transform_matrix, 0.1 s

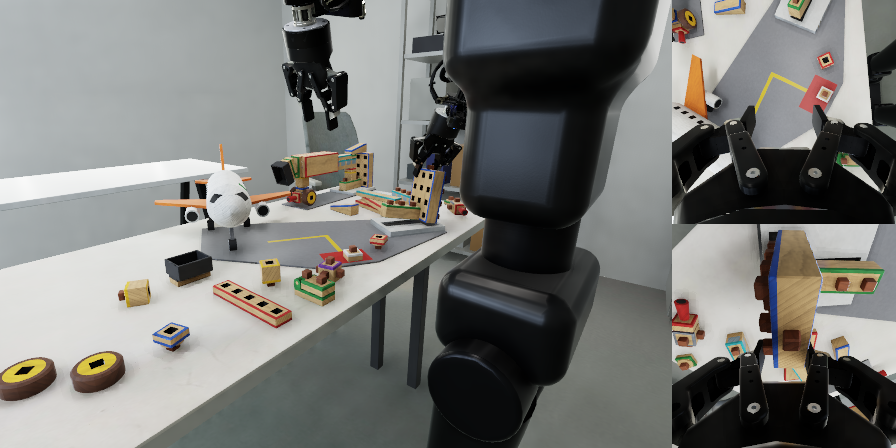R 318 -304 135, 39 -9 -92, 52 84 14, 44. L 349 61 275, 17 -38 -91, -97 8 -22, 61. Camera -131 587 296, 62 -73 -29, -77 -64 0
right matrix: -0.762 0.519 0.389 0.318 0.528 0.844 -0.091 -0.304 -0.375 0.136 -0.917 0.135; gripper: 0.044
left matrix: -0.160 -0.972 0.172 0.349 -0.921 0.084 -0.381 0.061 0.356 -0.219 -0.908 0.275; gripper: 0.061

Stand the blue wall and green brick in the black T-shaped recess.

right matrix: -0.761 0.523 0.384 0.318 0.533 0.841 -0.091 -0.307 -0.371 0.136 -0.919 0.129; gripper: 0.000
left matrix: -0.160 -0.972 0.171 0.349 -0.921 0.084 -0.381 0.060 0.356 -0.219 -0.908 0.274; gripper: 0.063
